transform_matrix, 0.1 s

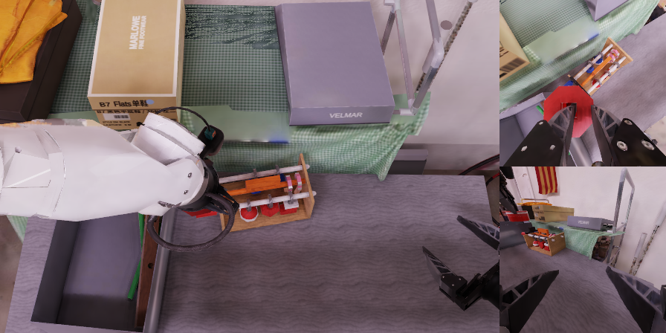R 321 -323 -3, 75 58 -31, 61 -79 0, 88. L 371 74 73, 28 -16 -95, -52 -85 -1, 25. Camera 24 3 876, 44 0 -90, 1 -100 0
right matrix: 0.245 0.612 0.752 0.321 0.192 -0.791 0.581 -0.323 0.950 0.002 -0.311 -0.003; gripper: 0.088
left matrix: 0.804 -0.525 0.280 0.371 -0.501 -0.851 -0.156 0.074 0.321 -0.015 -0.947 0.073; gripper: 0.025

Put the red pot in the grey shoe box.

right matrix: 0.245 0.612 0.752 0.321 0.191 -0.791 0.581 -0.323 0.950 0.002 -0.311 -0.003
left matrix: 0.833 -0.460 0.308 0.374 -0.437 -0.888 -0.144 0.096 0.340 -0.014 -0.940 0.079; gripper: 0.000
